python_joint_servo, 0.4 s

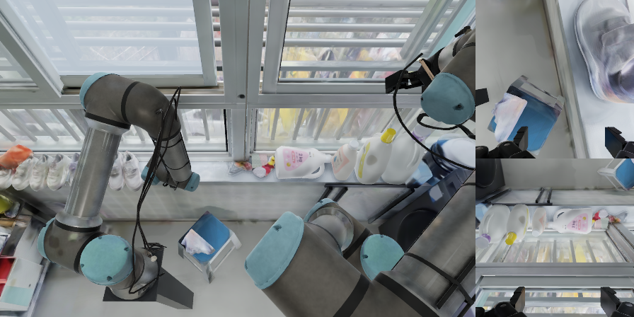R joints 44 -127 109 -95 -70 -41, 375 -414 1416, 49 -2 -87, 1 100 -2, 87. L joints 69 -33 122 -181 -90 81, 482 309 726, 2 -1 -100, 98 -20 3, 87. Camera -154 15 1919, 53 1 -85, 0 -100 0
right.servo_j([0.769, -2.213, 1.909, -1.657, -1.220, -0.721])
right.gripper.move(0.087)
left.servo_j([1.209, -0.570, 2.138, -3.159, -1.569, 1.406])
left.gripper.move(0.087)

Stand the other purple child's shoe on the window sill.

left.servo_j([1.193, -0.562, 2.159, -3.186, -1.569, 1.406])
left.gripper.move(0.088)
